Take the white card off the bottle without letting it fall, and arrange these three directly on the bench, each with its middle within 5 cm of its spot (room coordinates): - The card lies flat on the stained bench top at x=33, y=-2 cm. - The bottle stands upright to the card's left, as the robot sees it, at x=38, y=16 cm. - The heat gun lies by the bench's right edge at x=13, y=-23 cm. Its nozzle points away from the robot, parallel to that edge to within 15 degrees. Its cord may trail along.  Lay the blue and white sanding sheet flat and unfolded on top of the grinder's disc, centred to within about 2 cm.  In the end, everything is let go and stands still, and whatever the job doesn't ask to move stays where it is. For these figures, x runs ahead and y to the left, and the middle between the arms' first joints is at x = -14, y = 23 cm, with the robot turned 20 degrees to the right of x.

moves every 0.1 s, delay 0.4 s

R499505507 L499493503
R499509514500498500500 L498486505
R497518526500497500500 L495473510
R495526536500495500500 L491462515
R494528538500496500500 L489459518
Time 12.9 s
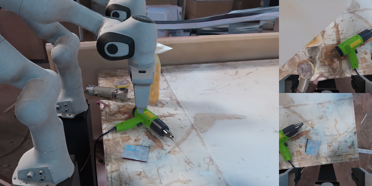C528 R500621453497600501504502400078e387533445 L494623566498600502504502400078e381534560

R493530540500496500500 L488459519
R493530541500496500500 L488461518
R492531542500496500500 L488462518
R493526533 L489471515
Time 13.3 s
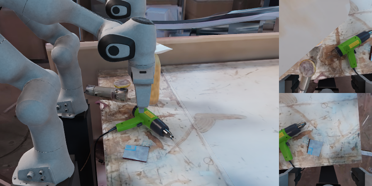C528 R500626460497600501509501400078e389533445 L494615568498600501504502400078e378535560

R493526533500498500500 L491477513
R493527535501498500500 L491483511
R493530540501497500500 L492484510
R493525533 L492488509
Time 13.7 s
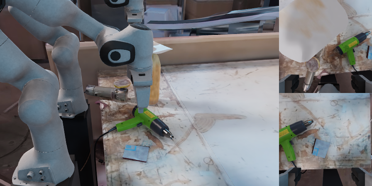C528 R498633471498600500514500401078e394531445 L492603572499600501505501400078e374537560

R493527534500497501500 L493492507
R493528535500497501500 L493495506
R493530540500496501500 L493497506
R494525534 L493498506
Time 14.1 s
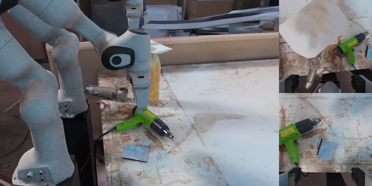C528 R497640481499600500518501402078e401529447 L492599574499600501505501400078e373537560

R494525536500498501500 L493498506
R496526538501498501500 L494498504
R496528542501497501500 L496499503
R496524535 L498499501
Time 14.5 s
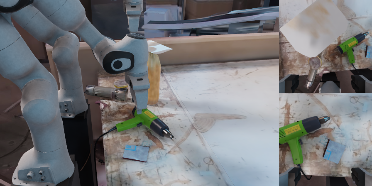C528 R496647490500600500523500403078e409528450 L491598574498600502504502400078e373538560

R496526536500497501500
R496527538500497501500
R496530541499496501500
R496525535499497501500
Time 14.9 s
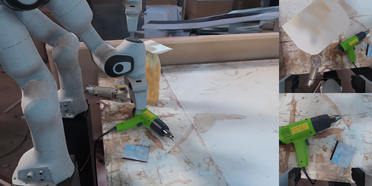C528 R494654500500600500527500404078e418527454 L490598576497600502504502400078e372538560

R497525533500497501500
R498522529500497501500
R498520527
R497518525500498501500
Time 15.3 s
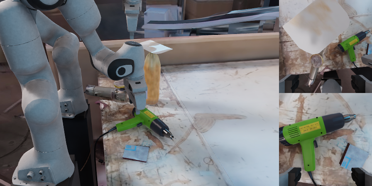C528 R493660510500600500531500405078e427528458 L490597576497600502504502400078e372538559

R497516522
R497513517
R497511514499499500500
R497509513
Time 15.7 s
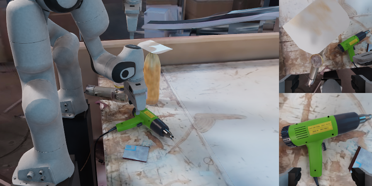C528 R493665517500600500534500406078e436530462 L490597576497600502504502400078e372538559

R497508512
R498508512
R498509511500499500500
R498508510
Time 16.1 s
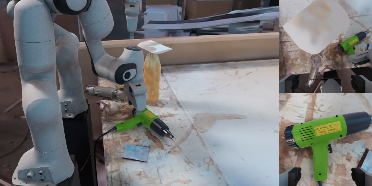C528 R492668521500600500536500407078e440532464 L490597576497600502504502400078e372538559

R498507507
R499505505
R499504503
R499503503
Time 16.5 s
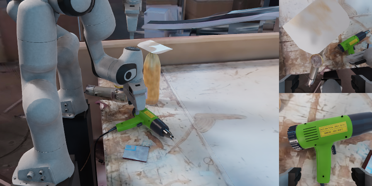C528 R492670523500600500537500407078e442533465 L490597576497600502504502400078e372538559

R499503502
R499503502
R499503502
R500502501
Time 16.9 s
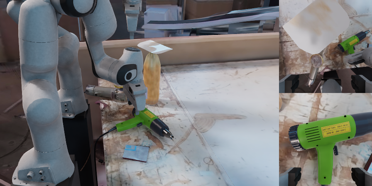C528 R492670524500600500537501407078e443533466 L490598576497600502504502400078e372538559

hold
hold
hold
hold
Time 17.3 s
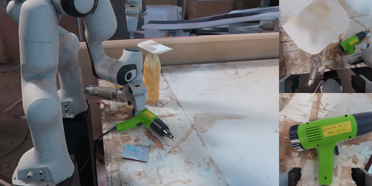C528 R492671525500600500537500407078e444533466 L490598576497600502504502400078e372538560

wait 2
R499508500
R499516500500501500500
R499530500
R498542500
R499538500500502501500
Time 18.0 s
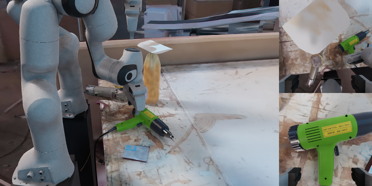C528 R492671525500600500537500407078e445534467 L490598576497600502504502400078e372538560

R499536502
R501532503
R502527504
R502525503
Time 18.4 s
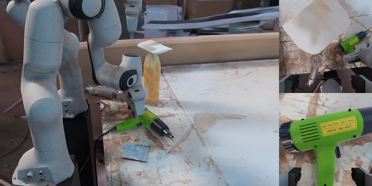C528 R491680524501600500536499407078e451537470 L490598576497600502504502400078e372538560

R502517503
R502510502
R502504502
R502500502
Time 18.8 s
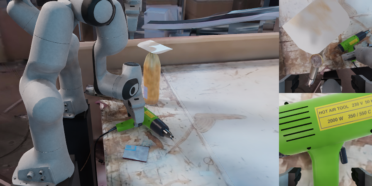C528 R491689524500600500535500406078e457542475 L490598576497600502504502400078e372538560

R501499501500500500460
R500499501500500500460
R499500500500500500460
R499500500500500500460
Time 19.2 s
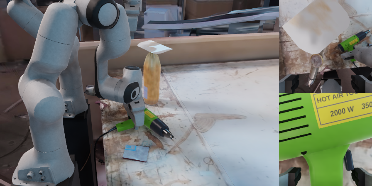C528 R491691524500600500535500406078e459545477 L490598576497600502504502400078e372538560

R499500500500500500460
R499494500
R499488500
R499477500
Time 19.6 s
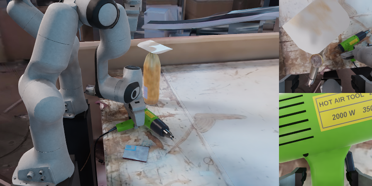C528 R492691525500600500535500406062e459544477 L490598576497600502504502400078e372538560

R499466500
R500461499
R502459496
R502466493
R501474492
R500481492
